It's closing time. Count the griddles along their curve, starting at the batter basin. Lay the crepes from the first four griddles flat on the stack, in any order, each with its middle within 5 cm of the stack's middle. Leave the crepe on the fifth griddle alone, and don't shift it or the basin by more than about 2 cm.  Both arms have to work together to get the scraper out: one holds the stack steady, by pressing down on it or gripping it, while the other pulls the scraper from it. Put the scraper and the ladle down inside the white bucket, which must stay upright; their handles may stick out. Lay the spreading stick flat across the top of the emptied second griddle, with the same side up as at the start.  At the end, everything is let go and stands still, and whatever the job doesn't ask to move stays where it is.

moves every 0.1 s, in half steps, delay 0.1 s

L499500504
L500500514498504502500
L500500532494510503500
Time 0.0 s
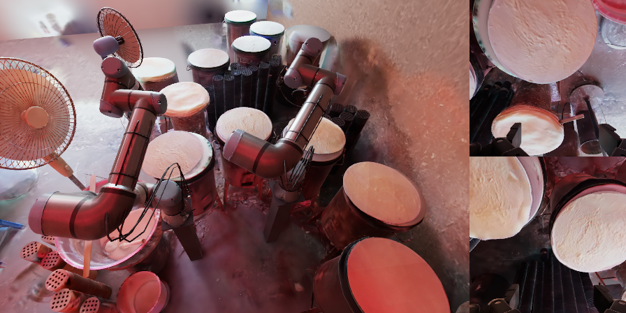C549 R569659508491587548402501481087 L391656469493586551402503480087

L497498554491518507500
L495500578487526508500
L490506602484534512500
L483514625482540512500
L474526646480546511500
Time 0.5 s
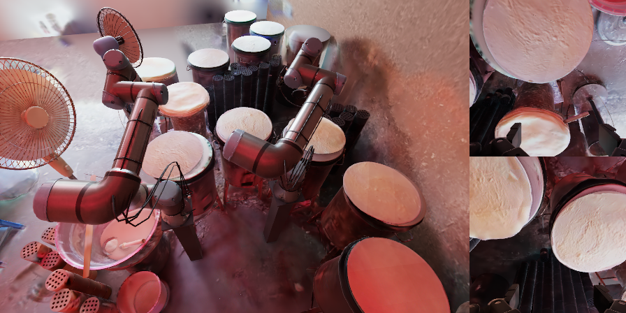C549 R569659508491587548402501481087 L391656478494588547400499490087

L464542665478552511500
L449560681479558509500
L436580691479560507500
L419602699481564506500
L404624699481564504500
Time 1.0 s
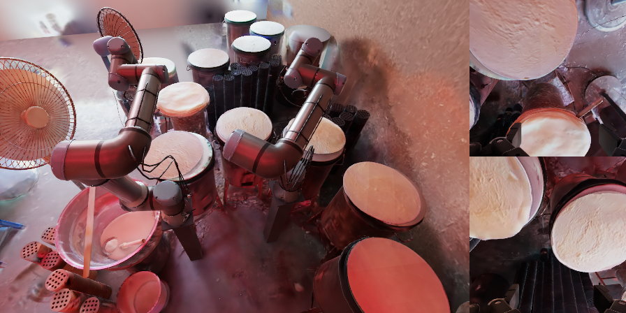C549 R569659508491587548402501481087 L384665505502593536403493521087

L421602651488550502500
L411618647490550499500
L402634642492550497500
L388658644493554495500
L374680642495556493500
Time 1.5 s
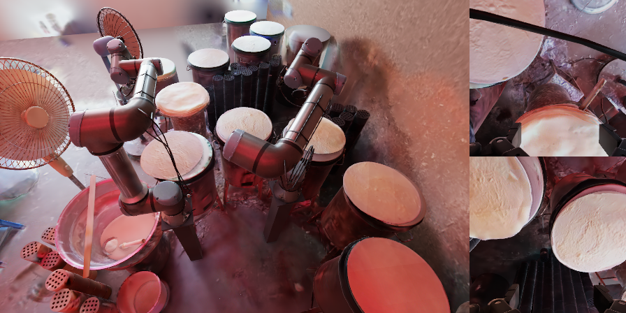C549 R569659508491587548402501481087 L372681527509595529411495546087

L401644606497544495500
L398652595499542494500
L398654583501540494500
L395662577501540492500
L396662567503538492500
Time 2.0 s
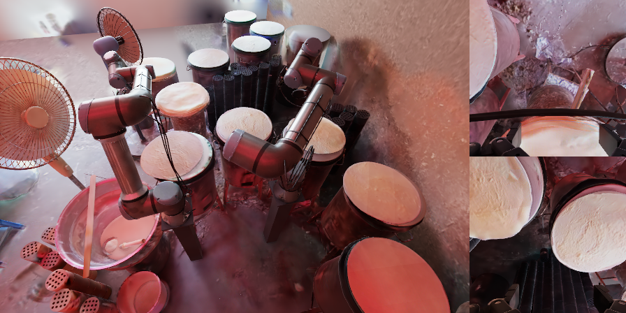C549 R569659508491587548402501481087 L354707545520595523426499568087

L406650554503534492500
L422626542505528493500
L442594528503520494500
L463562517503512496500
L478536511502506498500
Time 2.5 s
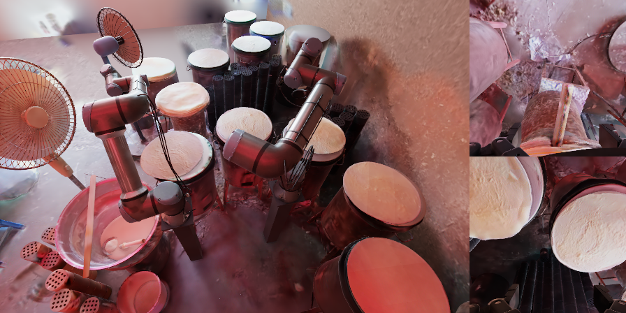C549 R569659508491587548402501481087 L342726552526594521437500578087

L489520507
L494510503
L498504502
hold
hold
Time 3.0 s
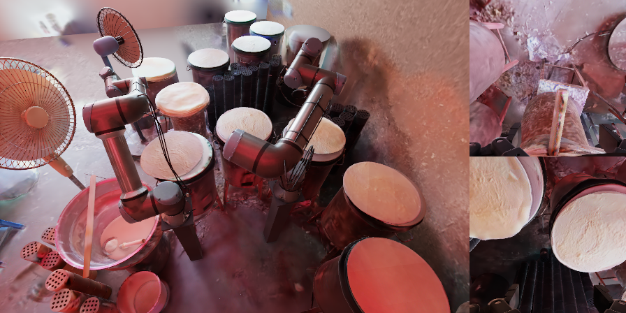C549 R569659508491587548402501481087 L341728553527594521438500579087

hold
R499498506
R497494522500496500500
R494488546500494500500
R485480579500490500500
R472478615498484500500
R455480653498480500500
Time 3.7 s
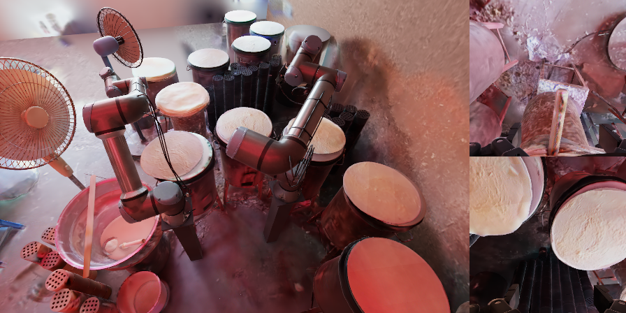C549 R568657514490587548403501478087 L341728553527594521438500579087

R428488690498476500500
R395504722498474500500
R407508679498480500500
R372526697500478500500
R332550711500474500500
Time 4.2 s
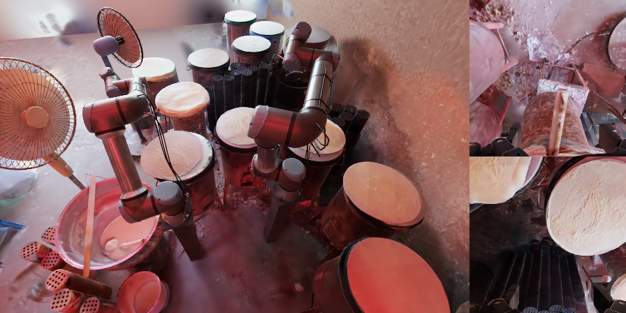C549 R556656542484588545406500466087 L341728553527594521438500579087

R356544670500480500500
R307570686500476500500
R351556633500482500500
R296584648500480500500
R340568609500484500500
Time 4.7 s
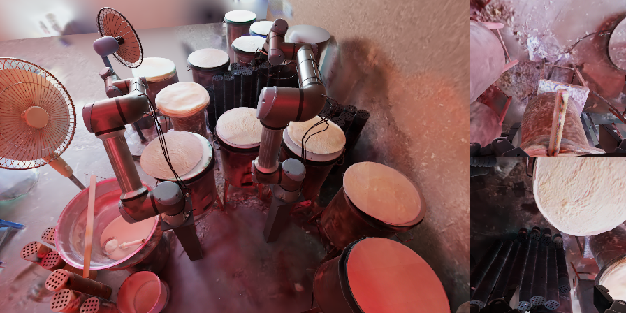C549 R532665568479588543410500456087 L341728553527594521438500579087

R277600623502480500500
R324582591502486500500
R261616597502482500500
R313592569502486500500
R253626567502482500500
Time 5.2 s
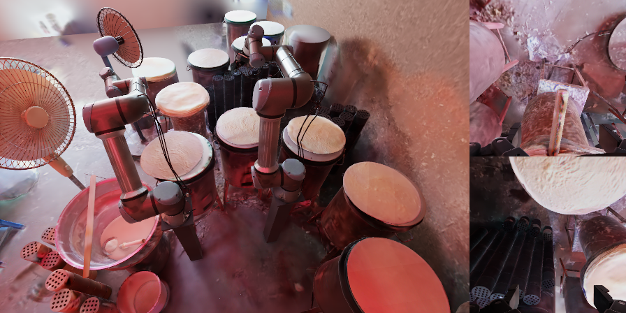C549 R505677583476588542414501448087 L341728553527594521438500579087

R308600547500486500500
R255632537500482502500
R311604525500486502500
R266632513502484502500
R322602504502488500500
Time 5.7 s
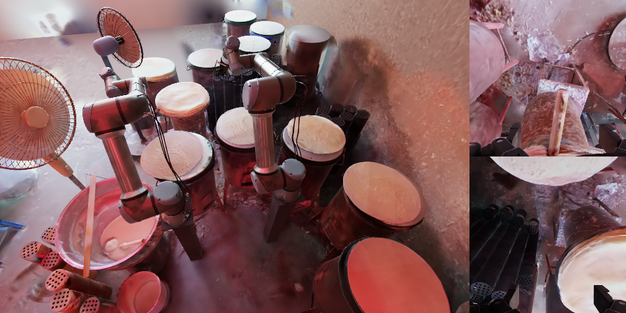C549 R473694591472587539419500441087 L341728553527594521438500579087

R285628491502486500500
R271642475502484502500
R316616475502488502500
R315618465500488502500
R340606462500490502500
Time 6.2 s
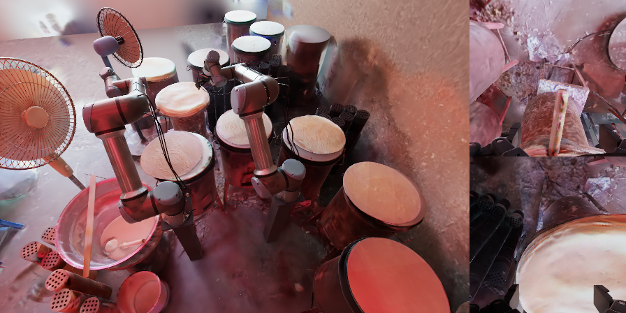C549 R442712589468587538424500436087 L341728553527594521438500579087

R371586466500492500500
R408562475
R446538485
R471520492
R486510496
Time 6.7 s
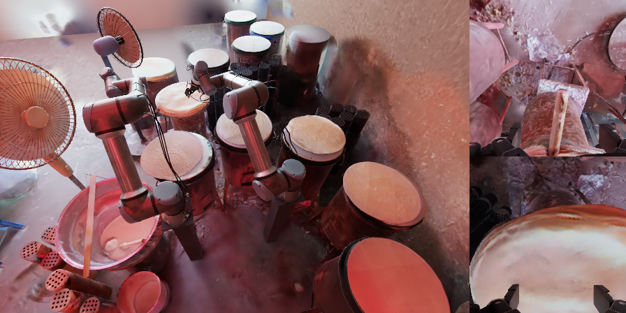C549 R424724585467587537426500433087 L341728553527594521438500579087

R492506499
R496502499
hold
hold
hold
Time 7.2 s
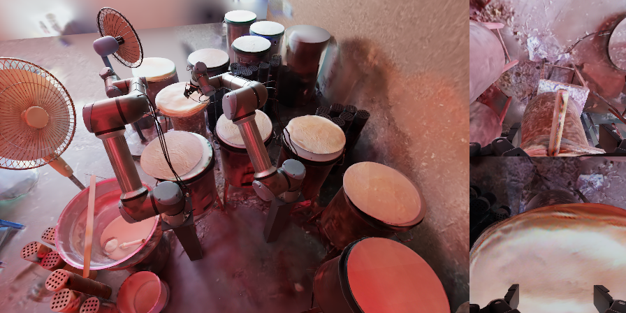C549 R423725585467587537426500433087 L341728553527594521438500579087

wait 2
R502508500500500500460 L501512504500502500500
R502518500500500500460 L505524507500504500500
R502526500500500500460 L507534509
R502534500 L509546511498508500500
R500530500500500500460 L509542509498506500500
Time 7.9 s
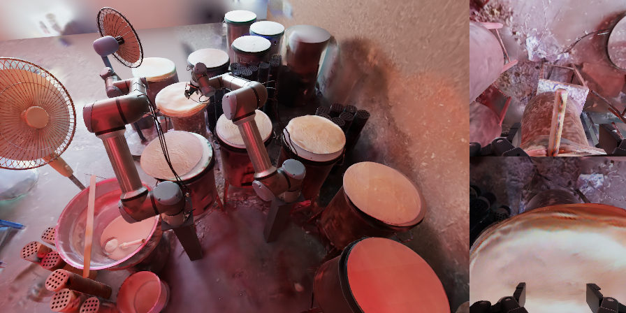C549 R423727585466587537426500433057 L341730554527594521439499579087

R500528500500500500460 L509544509498506500500
R500524500500500500460 L509540509498506500500
R502524500500500500460 L509540509
R502522500500500500463 L509538509500506500500
R502520498500500500478 L507536507
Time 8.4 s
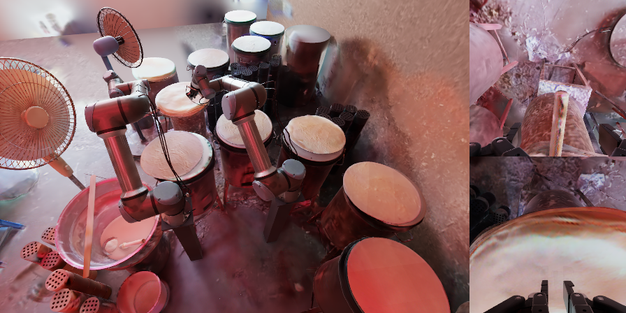C549 R423730585466587537426500433009 L343735555527594520442500581087

R502520498500500500490 L507536507
R502516498500500500493 L507532505498504498500
R502516500 L507530505
R500514500 L506528503498504498500
R500514500 L505524505
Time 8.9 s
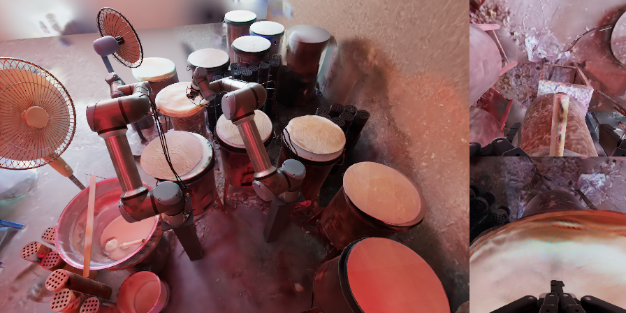C549 R423732585466586537426500433000 L343739556528594520443500582087

R502514500 L505522505
R502514500 L505522505
R502512500 L505520505500504500500
R502512498 L504520503
R502510498 L504518503
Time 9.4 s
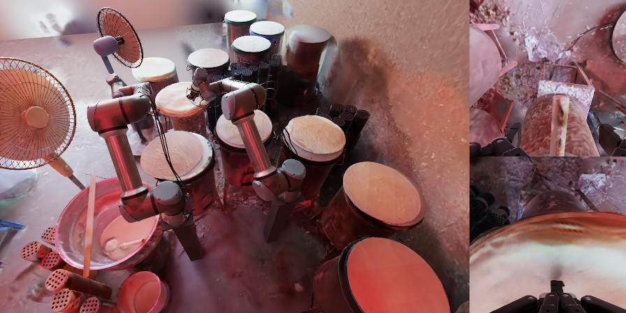C549 R423734585466586537426500433000 L344741557528594519444500583087

R502510498 L504518503
R502510500 L504518501
R502508500 L504516501
R502510500 L504516501
R502510498 L504516501
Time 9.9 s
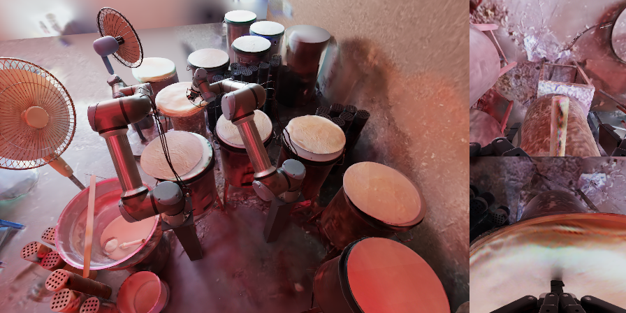C549 R423734585466586537426500433000 L344743557528594519445499583087

R502512498 L504516501
R502514498 L504516501
R502514498 L504516501498502500500
R502516498 L504518501
R502516498 L504518501
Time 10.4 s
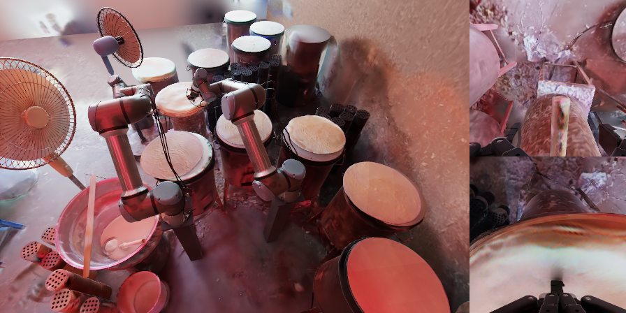C549 R423735585466586538426500433000 L345744558528594519445500584087

R503516496 L502516500
R503516496 L502512500
R503516496 L500510500
R503516496 L500508500
R503514496 L500506500
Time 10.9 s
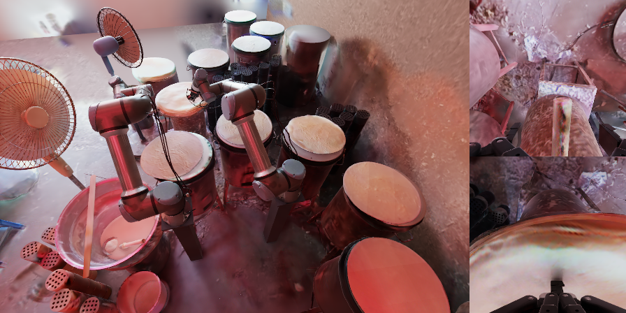C549 R423735585466586538426500433000 L345745558529594519446500584087

R503514496 L500504500
R503514496
R503514496
R505514497
R503514496
R503514496
R503514496
R503514496
R505514497
R503514496 L500500500500502500460
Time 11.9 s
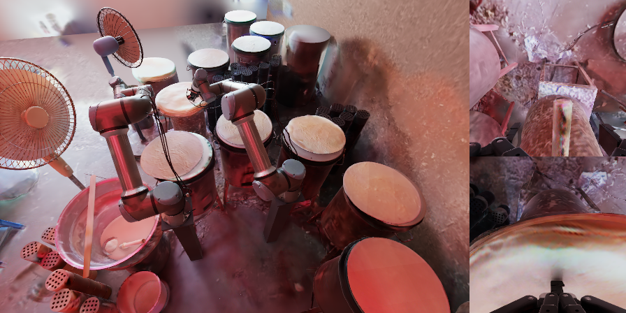C549 R423735585466586538426500433000 L345746558529594518446500584087

R503514496 L500500500500502500460
R503514496 L500500500500502500460
R503514496
R503514496 L500500500500500500460
R505514497 L500502500500500500460
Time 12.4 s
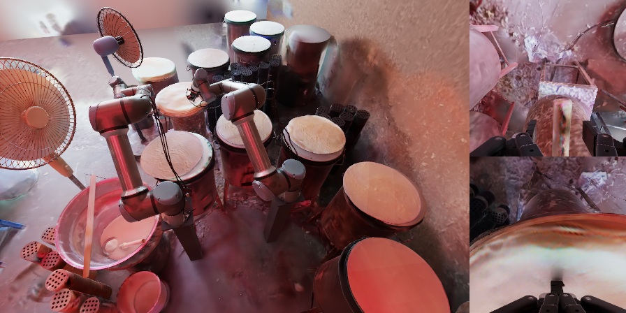C549 R423735585466586538426500433000 L345746558529594518447500584047

R505514497 L500502500500500500460
R505514497 L500502500500500500460
R503514496 L500502500500500500466
R503514496 L500500500500500500481
R503514496 L500500500500500500481
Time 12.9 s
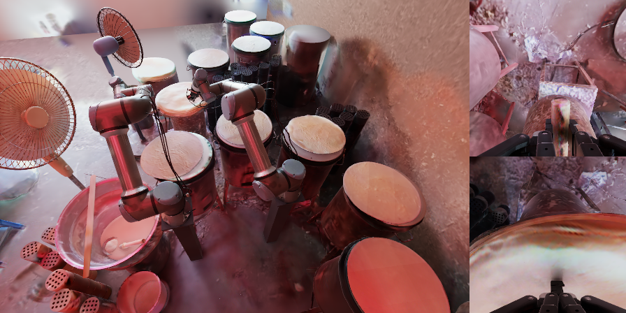C549 R423735585466586538426500433000 L345746558529594518447500585019

R503514496 L500500500500500500481
R503514496
R505514497
R505514497
R505514497
R503514496 L491500493
R503514496 L480500487
R503514496 L470500480
R503514496 L463500475
R503514496 L459500472
R505514497 L458500470
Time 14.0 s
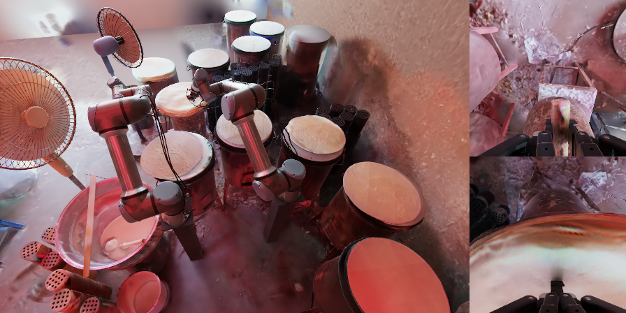C549 R423735585466586538426500433000 L342746556529594518447500585019

R505514497 L458500470
R505514497 L465500475
R503514496 L465498475
R503514496 L463498475
R503514496 L461498475
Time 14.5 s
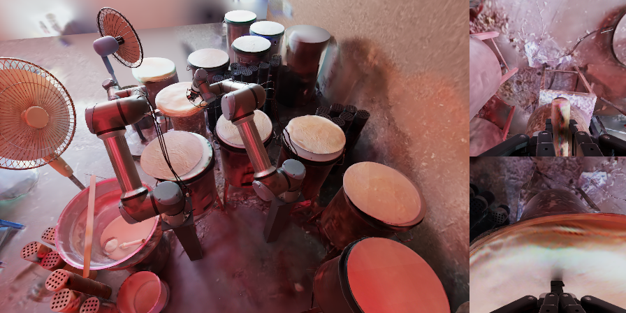C549 R423735585466586538426500433000 L336746552529594518447500585019

R503514496 L459498472
R503514496 L457498472
R505514497 L457496472
R505514497 L457498472
R505514497 L465498477
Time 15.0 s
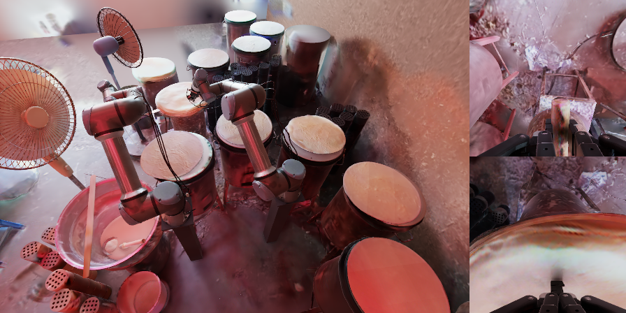C549 R423735585466586538426500433000 L330747548529594518447500585019

R503514496 L465498477
R503514496 L463498477
R503514496 L461498477
R503514496 L459500474
R503514496 L459500474
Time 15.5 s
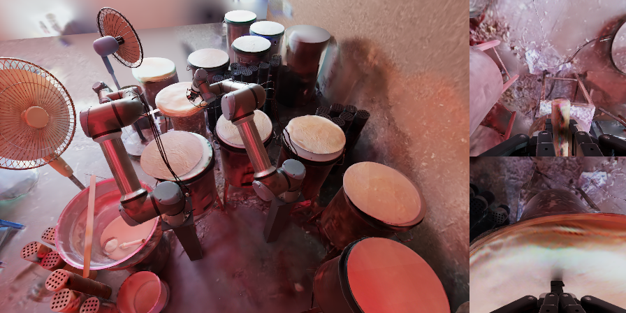C549 R423735585466586538426500433000 L325746545529594518447500585019

R505514497 L457500472
R505514497 L457500474
R505514497 L465500477
R503502496496500499540 L474488482
R503490496496500499540 L484478488
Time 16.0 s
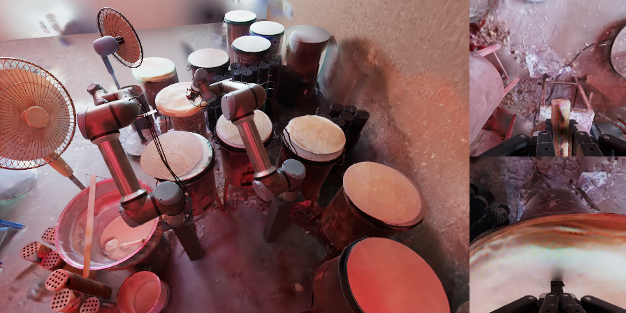C549 R423735585466586538426500433000 L319747541529594518447500585019

R503478496496500499540 L489470492
R503466496498500500540 L493462495
R503460496498500500540 L492454497
R502448500500500500540 L492452497
R502444500500500500540 L494450497
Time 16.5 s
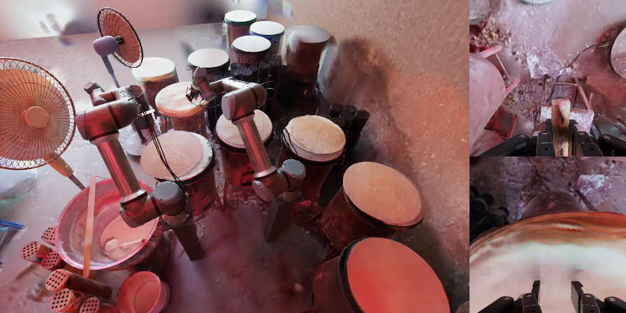C549 R423732585466587537426500433040 L317743540529594518447501585019

R502444500500500500540 L494450497
R502456500500500500537 L496460497
R502466500500500500522 L496470499
R502478500500500500510 L496480499
R502486500500500500507 L498486500
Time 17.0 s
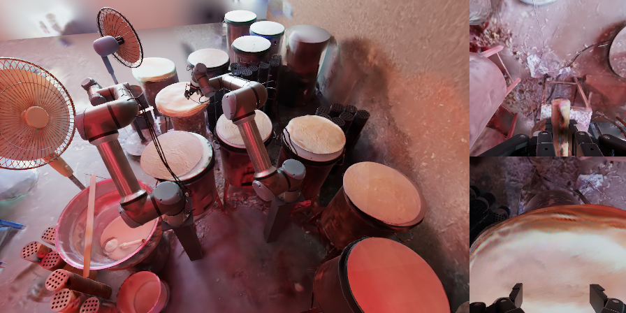C549 R423726585466587536426500433082 L317738540529594518447501585019

R502490500 L498490500
R502492500 L498490500
R502492500 L498492500
R502494502 L498494500
hold
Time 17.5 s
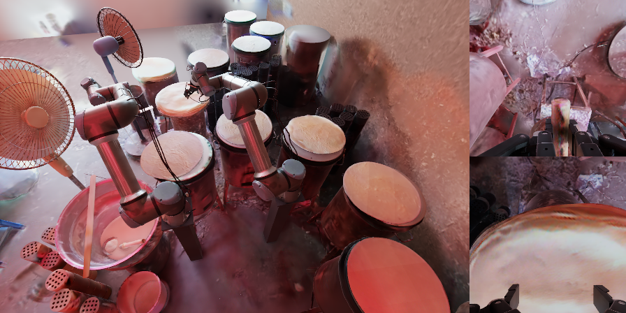C549 R423725585466587536426500433087 L316737540529594518447500585019

hold
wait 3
L503498492500496500490
L505490466496490501490
L509478431492478503490
L518466385487466506490
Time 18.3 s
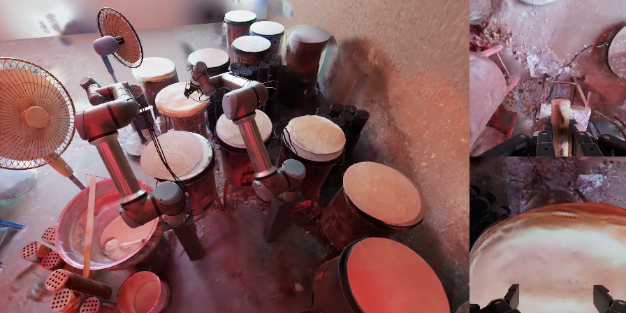C549 R423724585466587537426500433087 L317736538528594518445500584019

L526458340483454508490
L537456301478444511490
L545460270478438513490
L554470253478434513490
L544482306483448510490
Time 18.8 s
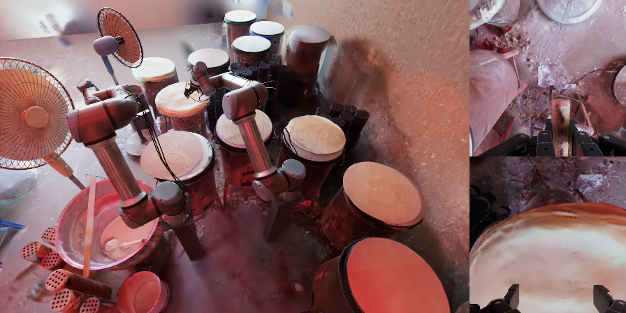C549 R423724585466587537426500433087 L321729514520597515427504568019

L548492309485450510490
L547502319486454510490
L545508331488456511490
L539510362491464509490
L527508405493476505490
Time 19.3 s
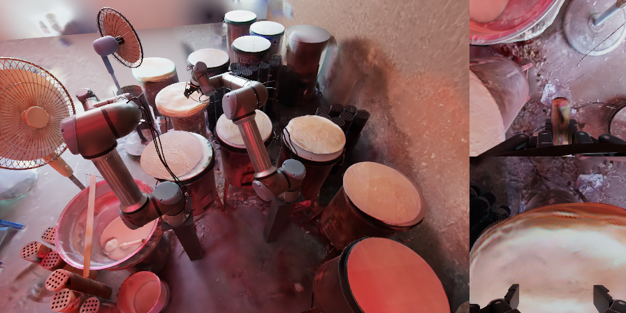C549 R423725585466587536426500433087 L329728483510599511410504544019

L516506444495486503490
L508504469498492502490
L504504484
L501504492
L501504496
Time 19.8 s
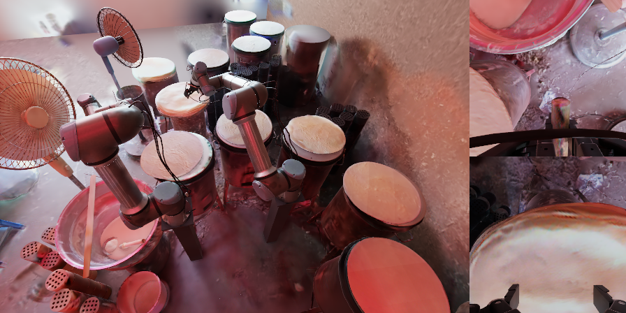C549 R423725585466587536426500433087 L331728476508599510408504539019

hold
hold
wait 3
L495500495
L482504481500492498490
L461508458501482496490
